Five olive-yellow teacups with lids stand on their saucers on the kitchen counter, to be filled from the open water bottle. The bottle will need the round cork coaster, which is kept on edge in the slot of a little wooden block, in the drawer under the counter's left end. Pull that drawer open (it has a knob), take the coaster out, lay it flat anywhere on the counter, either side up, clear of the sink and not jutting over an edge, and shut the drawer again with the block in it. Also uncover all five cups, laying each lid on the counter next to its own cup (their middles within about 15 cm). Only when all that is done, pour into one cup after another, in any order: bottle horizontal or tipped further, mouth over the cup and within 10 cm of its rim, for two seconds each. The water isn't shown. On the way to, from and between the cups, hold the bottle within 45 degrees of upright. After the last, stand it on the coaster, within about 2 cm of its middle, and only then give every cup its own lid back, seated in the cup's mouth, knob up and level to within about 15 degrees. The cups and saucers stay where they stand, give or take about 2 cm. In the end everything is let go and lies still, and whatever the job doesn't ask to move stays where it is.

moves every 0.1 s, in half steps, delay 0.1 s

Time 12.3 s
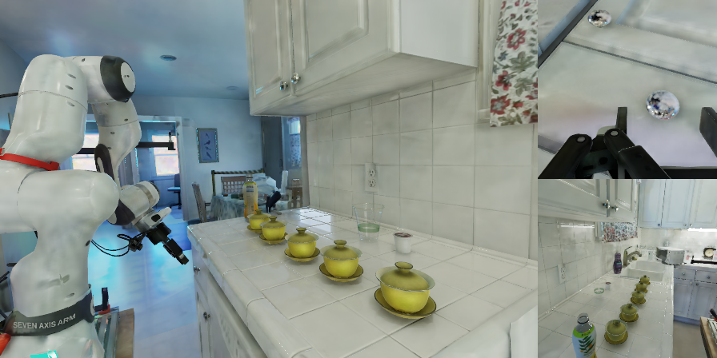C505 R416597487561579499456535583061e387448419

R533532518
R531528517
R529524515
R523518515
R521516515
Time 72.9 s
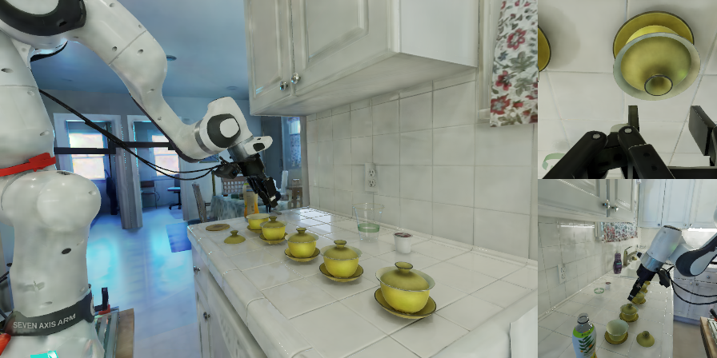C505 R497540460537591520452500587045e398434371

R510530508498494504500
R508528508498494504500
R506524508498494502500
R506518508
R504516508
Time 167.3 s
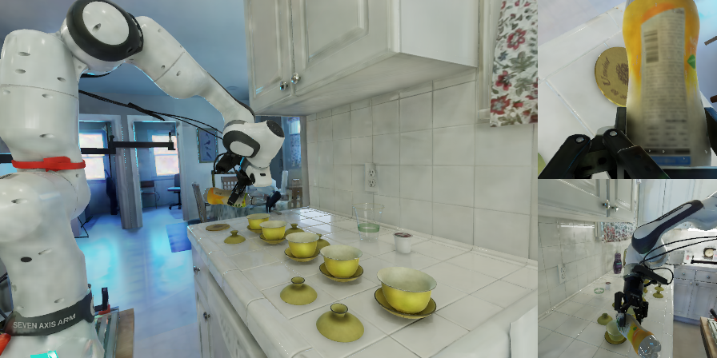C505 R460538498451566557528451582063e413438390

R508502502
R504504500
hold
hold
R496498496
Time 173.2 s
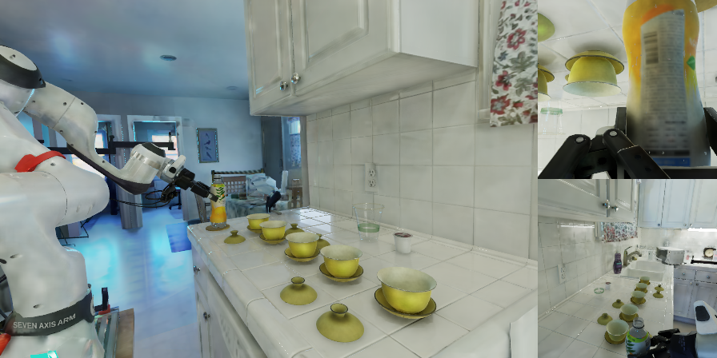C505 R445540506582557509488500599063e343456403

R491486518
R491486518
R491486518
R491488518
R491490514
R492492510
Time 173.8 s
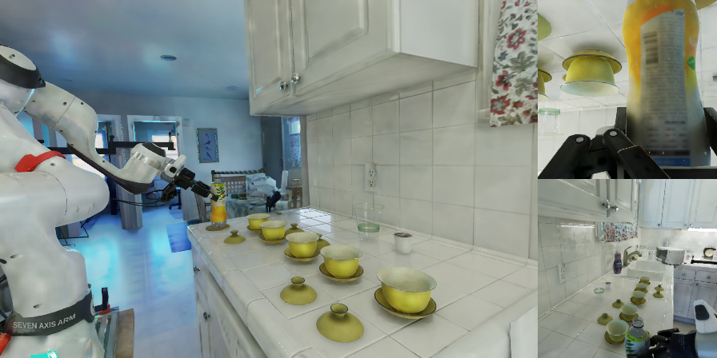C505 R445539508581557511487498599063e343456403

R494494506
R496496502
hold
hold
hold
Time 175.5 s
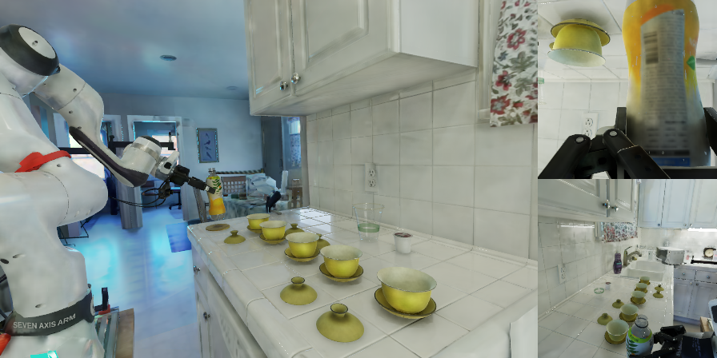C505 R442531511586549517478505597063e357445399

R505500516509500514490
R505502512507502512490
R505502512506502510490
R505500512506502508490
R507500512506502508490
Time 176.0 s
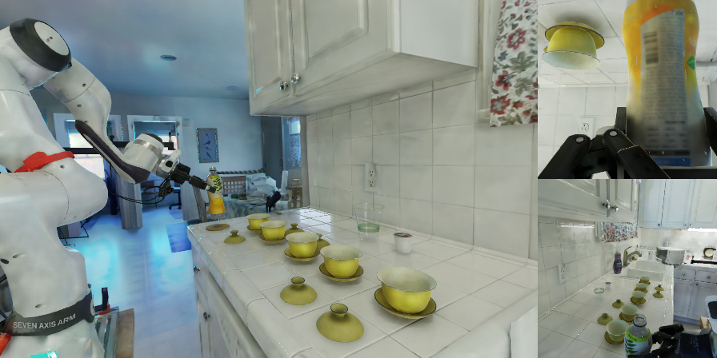C505 R442531512585550518478503597063e364442398

R509500512506502508490
R508504510504500510490
R506506506502500510490
R500506502500500508490
R496506500
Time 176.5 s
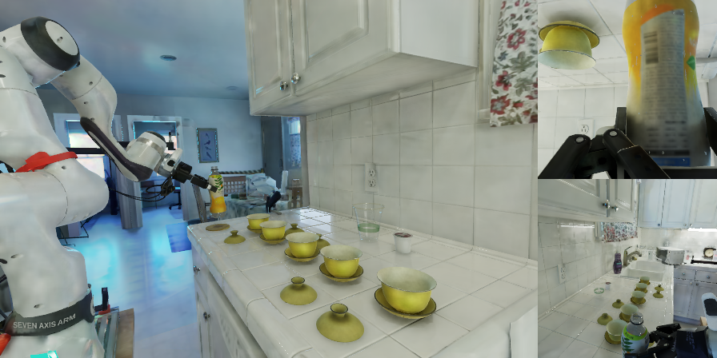C505 R443531513583553518478500598063e369441398

R494504500
R496502500
hold
hold
R504498498
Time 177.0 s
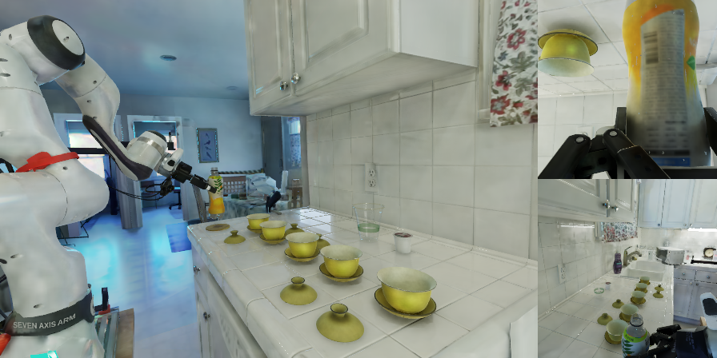C505 R442532513582554519478500598063e371440398

R504498498
R504498498
R504498498
hold
hold
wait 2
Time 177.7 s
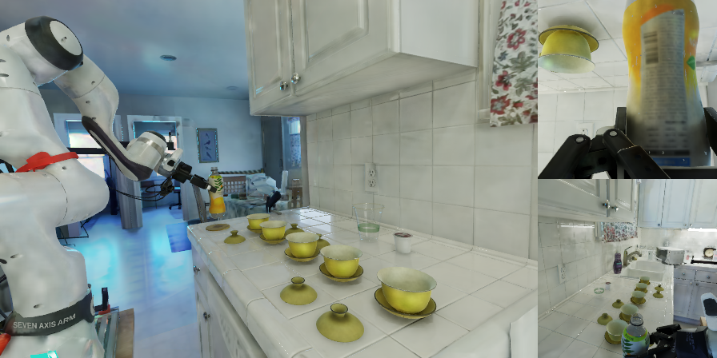C505 R442531513583553518478500598063e370440398

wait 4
R498504500
R496504500
R496504500
R496516500
R496526498
R496534498
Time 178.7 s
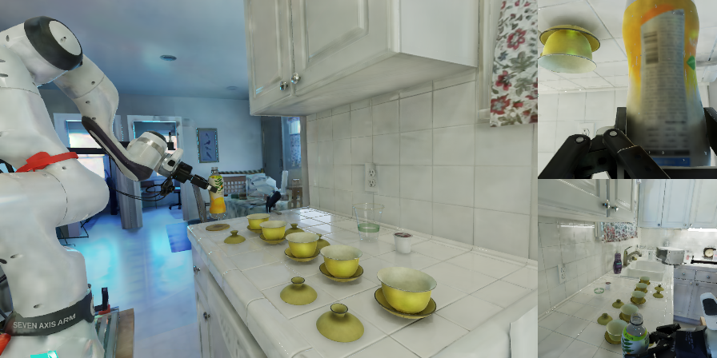C505 R443532513583553518478501598063e369441399

R498536500
R498528502
R500522504
R498520504
R498520504
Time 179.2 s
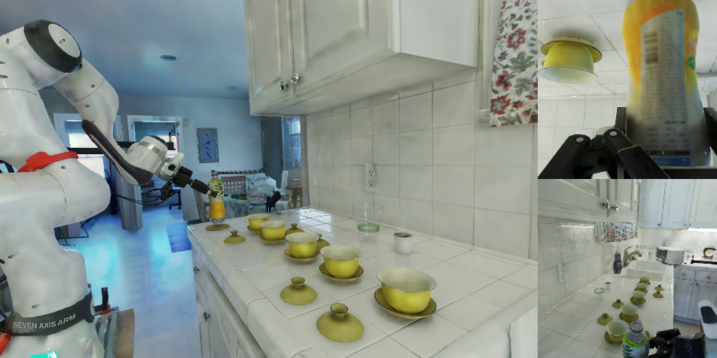C505 R443537512582554518477502597063e368442400

R498522504506502500490
R498520504506502500490
R498520504506502500490
R498518506506502500490
R498518506506502500490
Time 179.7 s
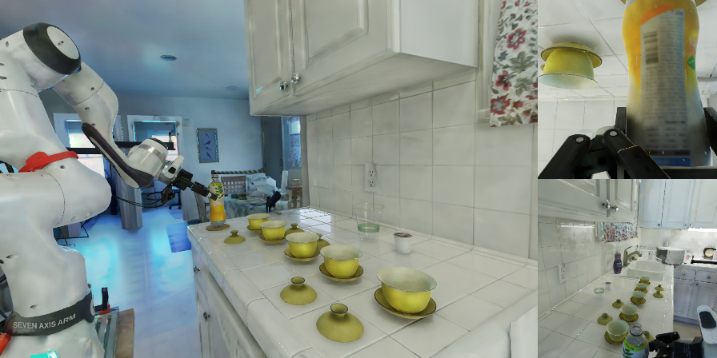C505 R443539512582554518477503597063e366443401

R498514506506502500490
R496512506506502500490
R496508506506502500490
R496508506506502500490
R496506506506502500490
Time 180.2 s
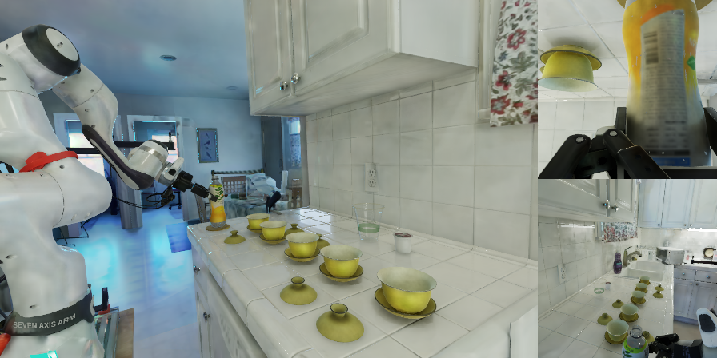C505 R443540512583553518477503597063e365443402

R496506506506502500490
R498504504
R498504504
R498504504
R498504504
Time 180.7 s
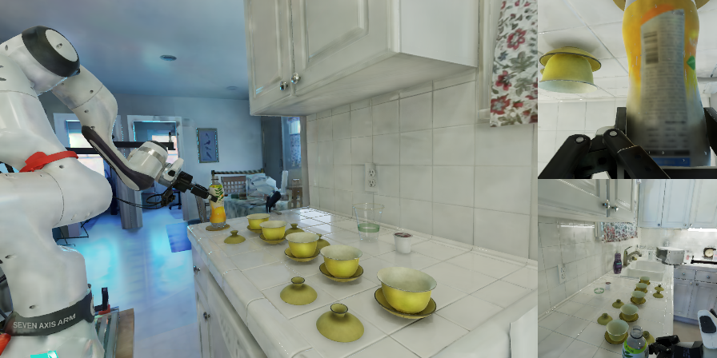C505 R443541512583553518478501598063e364444403

R496504502
R496504502
R496504502
R496504502
R496504500
R496504500
R496504500
R496504500500500502525
R496504500500500502525
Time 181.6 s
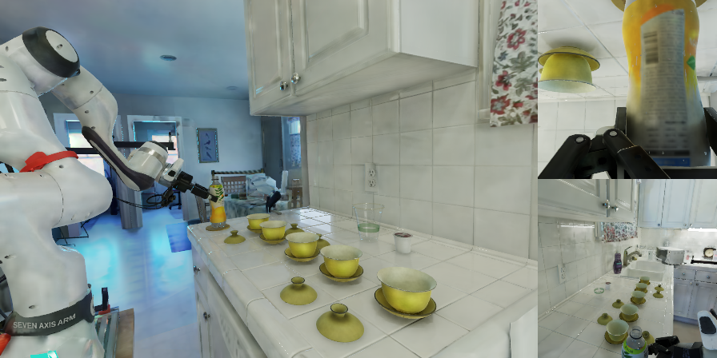C505 R443541513583552518478500598063e364444403

R496504500500500502525
R502500496500500500519
R508494494500502500510
R508492496
R508492496
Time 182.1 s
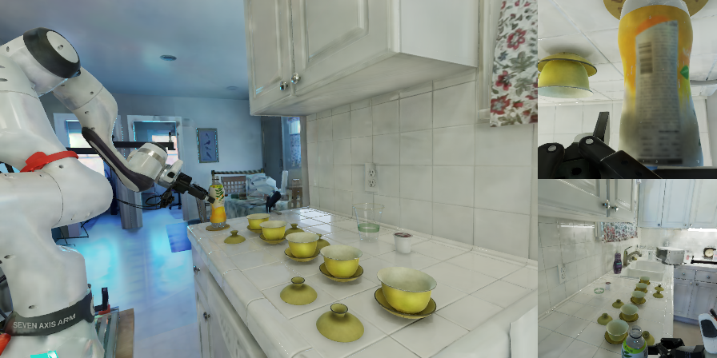C505 R442542513583553519478500597088e364444404

R506492496
R504494498
R500496498
R498496498
R496496498
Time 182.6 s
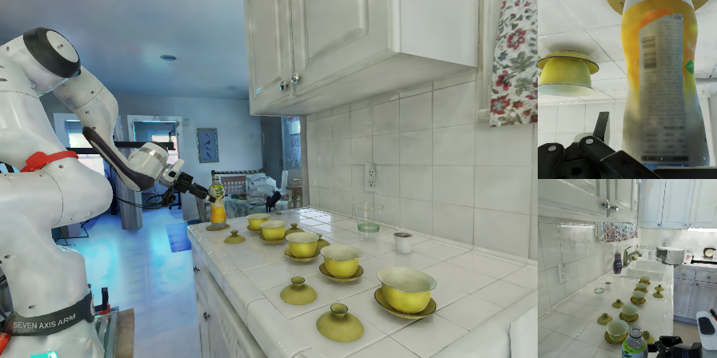C505 R443541513583553519479499598088e364444403

R496496498
R474496493
R453494488
R435492481
R425492478
R422494468
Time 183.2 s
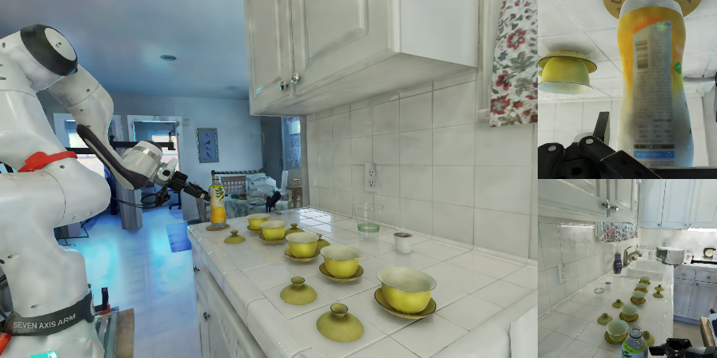C505 R435539512583552520477500597088e364443400

R426496461
R448500466
R456504464
R466504462500506504500
R468502461500506504500
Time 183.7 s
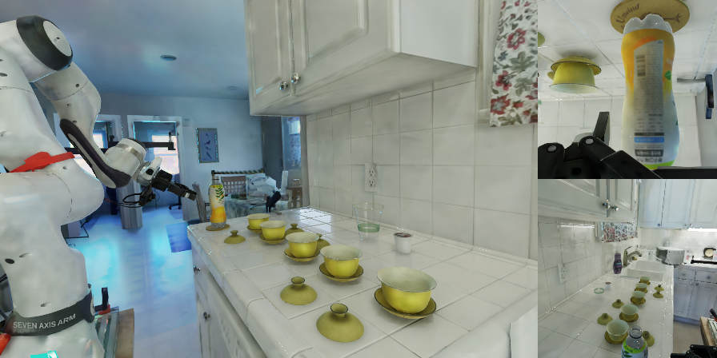C505 R423537508583552520476500597088e366440393

R468502463
R473504469500504502460
R477504473500504502460
R481502475500506502461
R483500475500506502471
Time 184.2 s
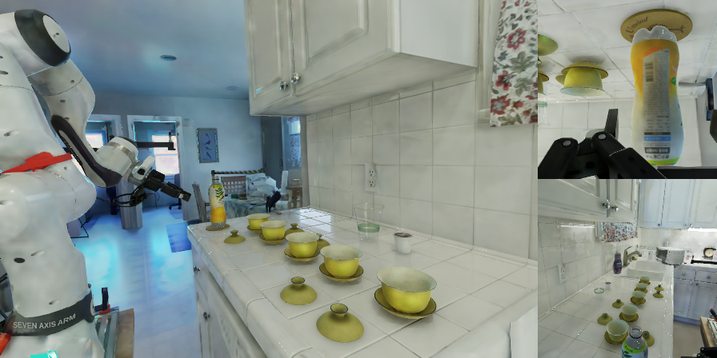C505 R418537504582553520476500597066e367439389

R485500477500506500480
R485500477500506500489
R489500480
R493498484
R499498488
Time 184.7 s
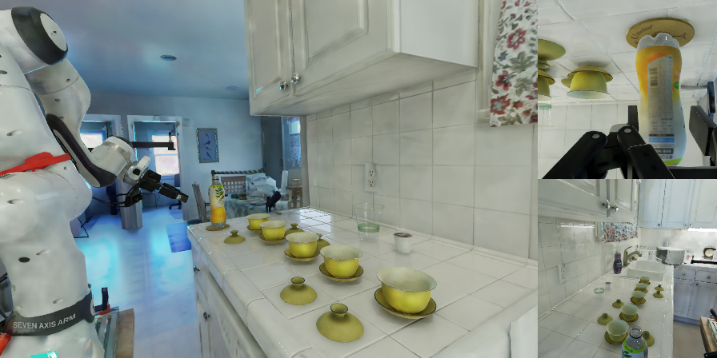C505 R415538502582553520476501597046e367438388

R501498488
R501498488
R502498490
R500496492
R500496494
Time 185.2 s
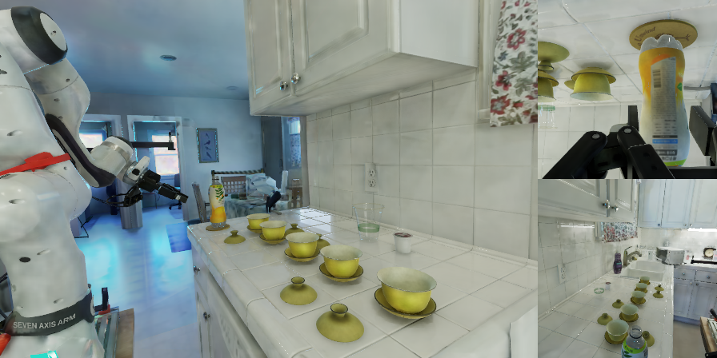C505 R416538501582554518478501598046e367438387

R500494496
R502496498
hold
hold
hold
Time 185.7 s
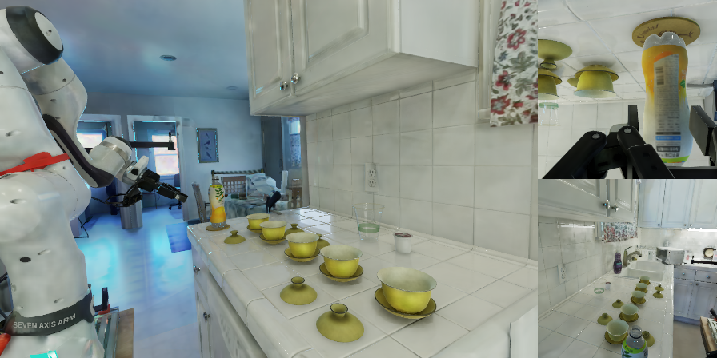C505 R416537500583553518479500598046e365439387

R502502500e502500500
R508508498496500504500e506498500
R518514491490500508500e508496500
R527520485485498513500e514496497
R537528480479496519500e518494497
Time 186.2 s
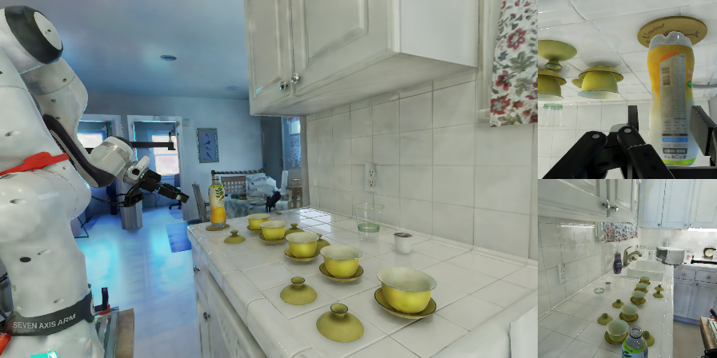C505 R418538498582555515481502598046e366438386

R543534476475494525500e522492497
R547540474471492529500e526492497
R551542470472488533500e530490497
R551546468472486537500e534490496
R552546465474484539500e538490496
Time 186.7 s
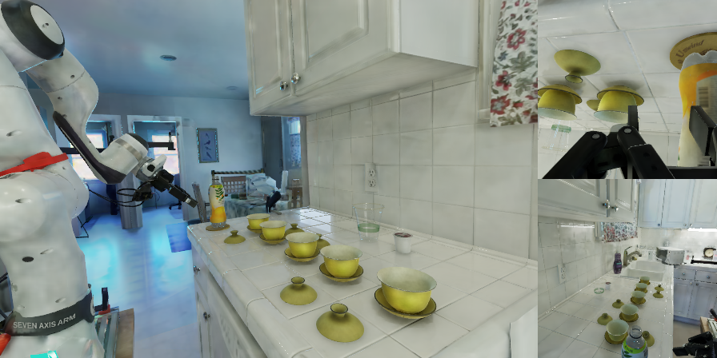C505 R429543491572569506479514597046e369437385

R552548465476482541500e540490498
R552546465480480541500e544490498
R554546465486478541500e546490496
R555544467490478541500e548490496
R555544467494476538500e548490496
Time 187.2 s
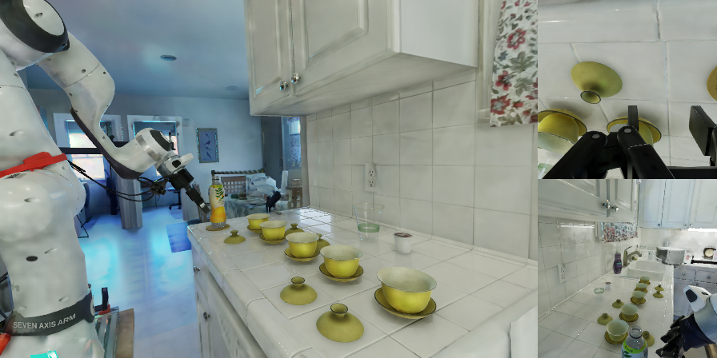C505 R441549484553585502469517593046e374436383

R555540467498476536500e548492496
R555538467502476532500e546492496
R555534467503478526500e544494496
R555532467505480522500e542494496
R551530470507480518500e538496496
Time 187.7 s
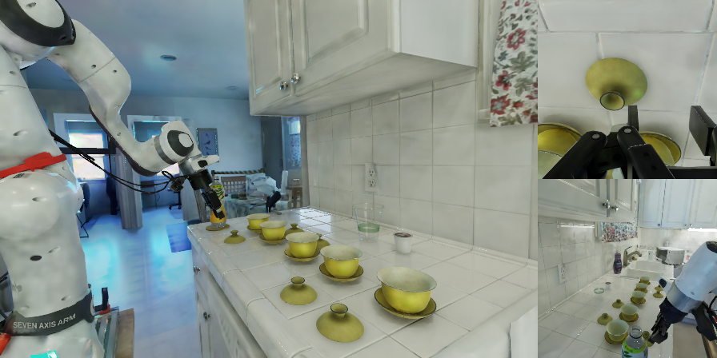C505 R454552476536593508458509590046e380434381

R547528470507482516500e536496498
R541526472507484512500e532498498
R533526476506486508500e530498501
R525524483504486506500e526498503
R514524489502488504500e522498505
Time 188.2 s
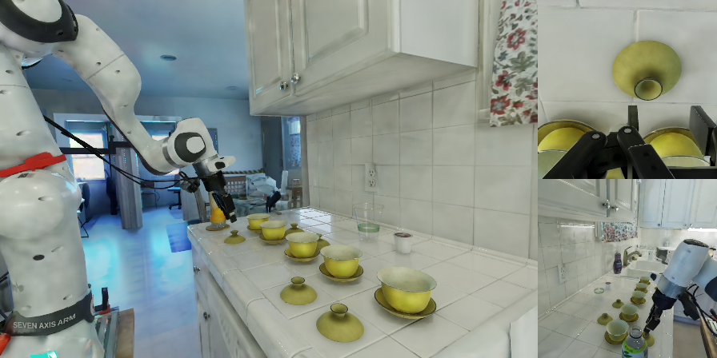C505 R463553471530594515453501588046e384434380

R504522496500490504500e518500507
R498520500498492502500
R496520502498492502500
R496520502498492502500
R498520502498492502500
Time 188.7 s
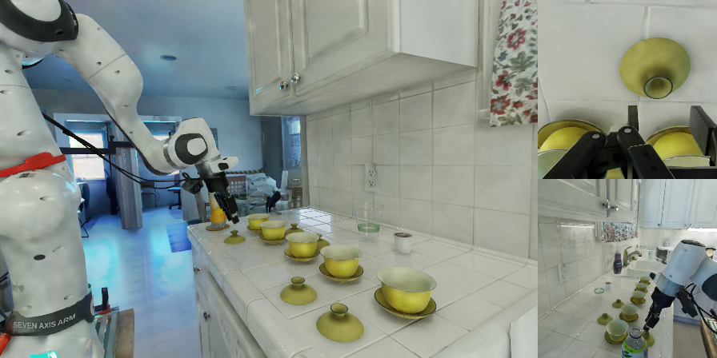C505 R464554470529594516451500587046e385434379

R498518502
R500512502
R502506502
hold
hold
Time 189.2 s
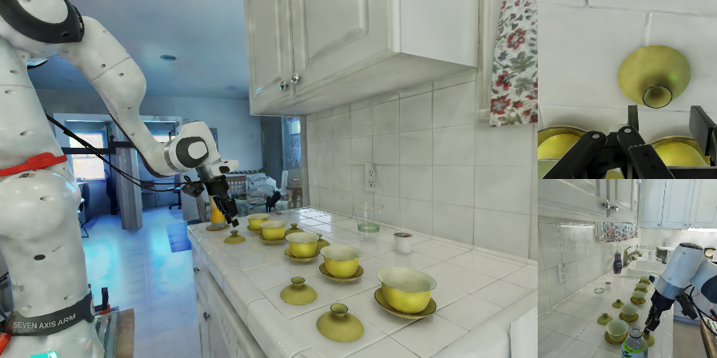C505 R464556470527595516449500586046e386434380

R502496500
R502496500
R502496500
R502496500
R502496500
R502496500
R500496502
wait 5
R502524498
R506550500
R506560500
R504566500
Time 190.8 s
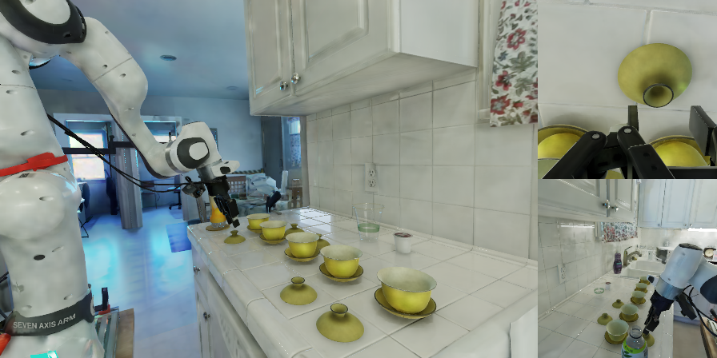C505 R464559470528595516448501585046e388434382

R500550502
R498534502
R496518502
R496508500
R496506500502504498460
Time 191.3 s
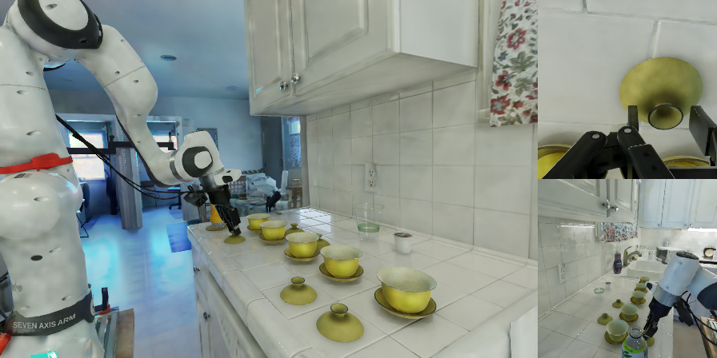C505 R465564470527595516448500585046e393434385

R498506500502504498460
R498506498502504498460
R498506498502504498466
R498508498500504498472
R498508498500502498472
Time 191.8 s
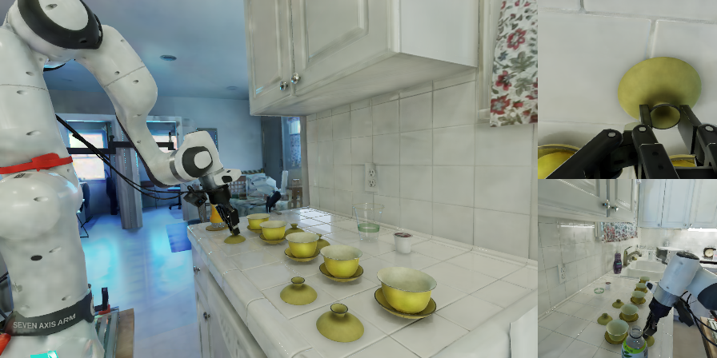C505 R465564470527595516448500586028e393434385

R498508496500502500472
R496508496
R496508496
R496508496
R496508496
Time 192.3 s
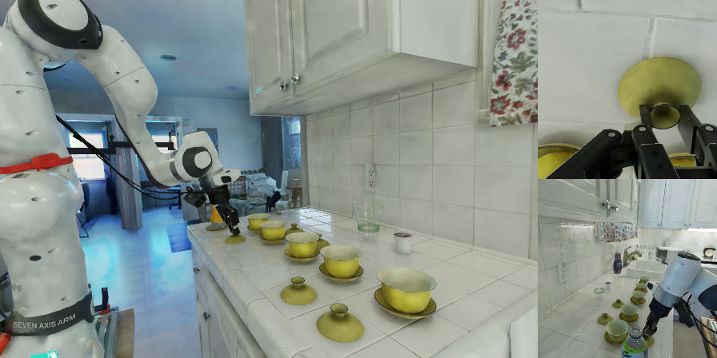C505 R465564470528594517449500586028e391434384

R496470496
R496432496
R496388496
R496348498
R511338520
R524348537
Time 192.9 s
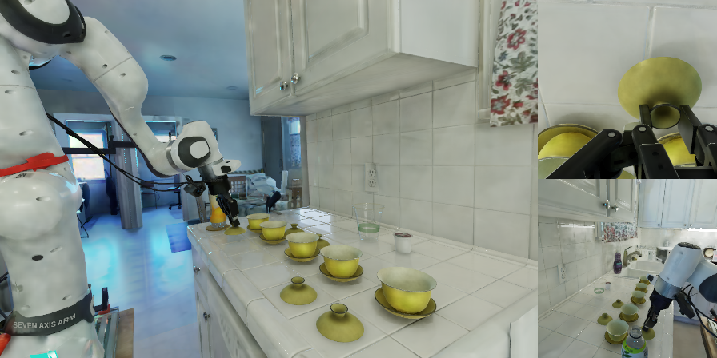C505 R466550470529595515451501587028e386434381

R539388556500494502490
R549428570500494506490
R558456577500494508490
R568472581498494508490
R578476582496494506490
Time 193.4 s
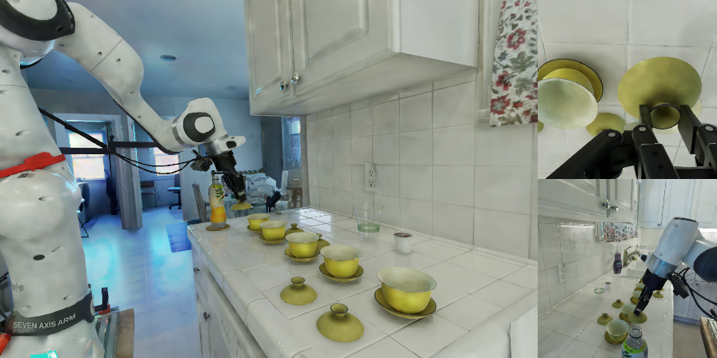C505 R473536480530594517451500587028e386434380

R578476580496496506490
R561496567496496506490
R547514556
R528530537
R517532525
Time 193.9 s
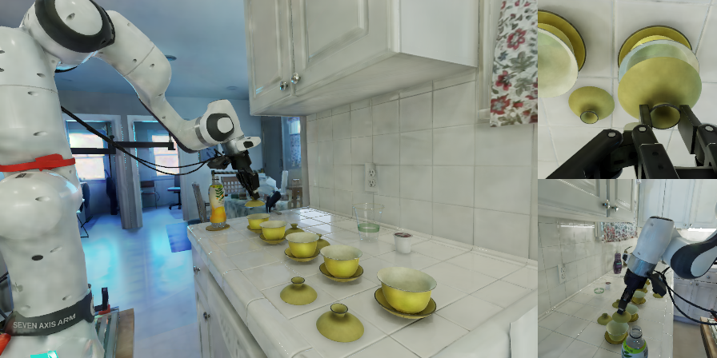C505 R483539489528595516449500586028e399435388

R513524521
R511510520
R511502518
R511500518
R511500516
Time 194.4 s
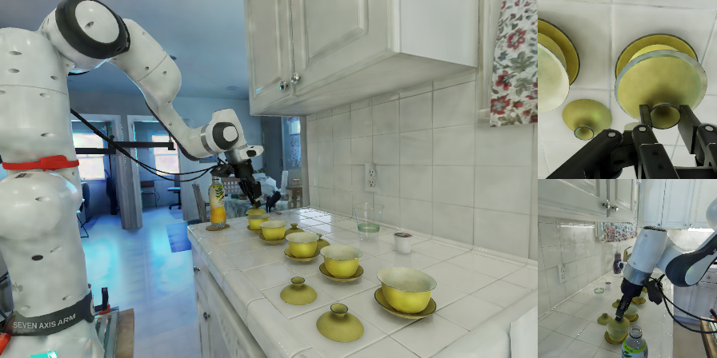C505 R483545489527595515449501586028e404436390

R509504514
R509506514
R509506512
R509500512
R506494510
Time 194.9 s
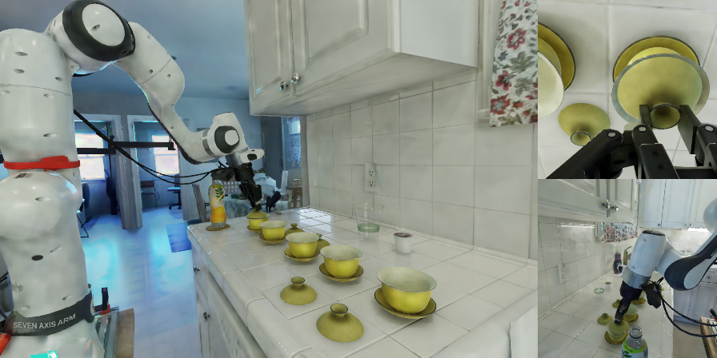C505 R483549490526595515449500586028e406437391

R508490508
R508486508
R508486508
R508486508
R506488508
R506488506
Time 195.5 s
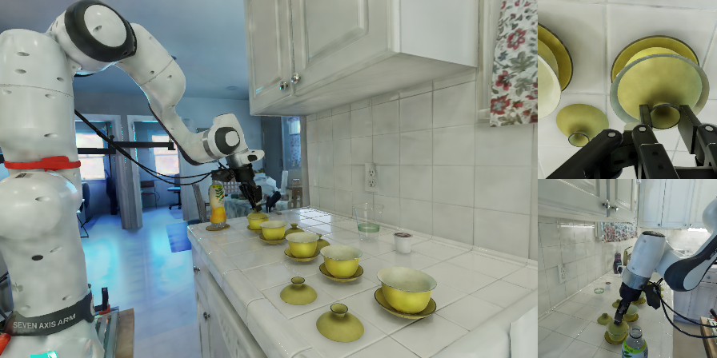C505 R483548491527595516449500586028e406437392

R506490504
R504494502
hold
hold
hold
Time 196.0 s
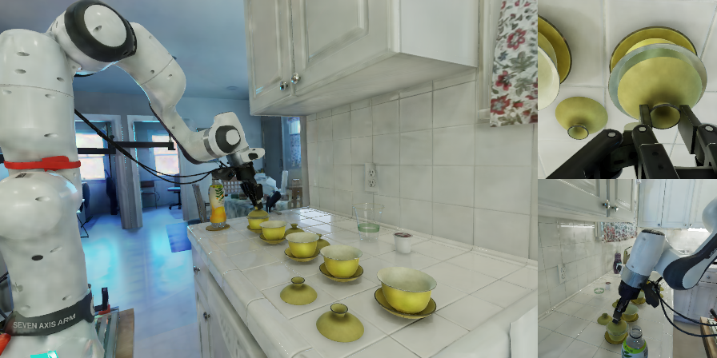C505 R485547491527595517449500586028e406437392

hold
R496502498
R496502498
R496502498
hold
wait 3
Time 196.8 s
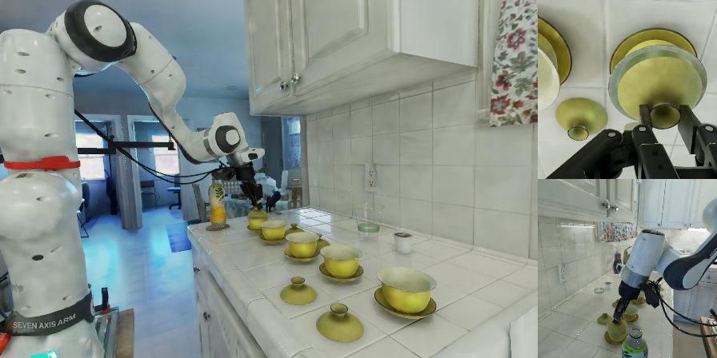C505 R484547491527595516449500586028e406437392

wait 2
R502506502
R506510506
R506516506
R504522506
R504522508
R504522510
